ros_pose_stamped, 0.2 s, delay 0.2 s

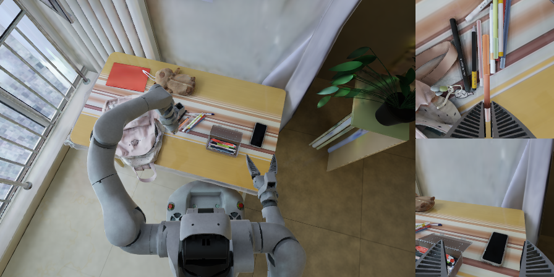R 335 -265 198, 93 -1 -38, 0 -100 1, 119. L 517 177 72, 0 0 -100, -68 -73 0, 9. Camera 52 2 1277, 33 -1 -94, -1 -100 1
right_pose: {position: {x: 0.3346, y: -0.2653, z: 0.1977}, orientation: {x: 0.830, y: 0.000, z: 0.558, w: 0.004}}
right_gripper: {position: 0.1186}
left_pose: {position: {x: 0.5169, y: 0.1772, z: 0.0720}, orientation: {x: -0.930, y: 0.368, z: -0.001, w: 0.001}}
left_gripper: {position: 0.0092}

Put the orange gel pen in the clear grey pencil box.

left_pose: {position: {x: 0.5083, y: 0.1527, z: 0.0725}, orientation: {x: -0.907, y: 0.420, z: -0.001, w: 0.001}}
left_gripper: {position: 0.0000}
